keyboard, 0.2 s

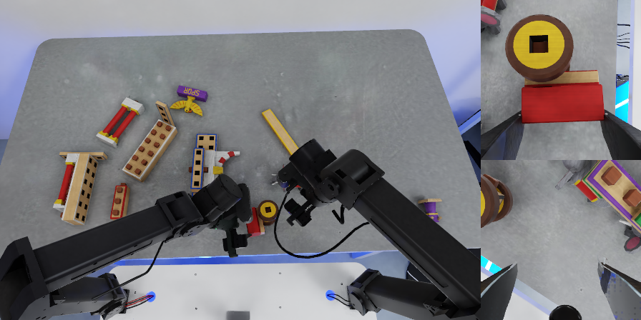R 160 696 204, -4 99 12, 76 -5 65, 65. L 9 750 168, 53 84 9, 14 1 -99, 63. Camera 847, 0 91 41, 100 0 0

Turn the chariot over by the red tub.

L> r12 w17 i2 q2 l7 x41
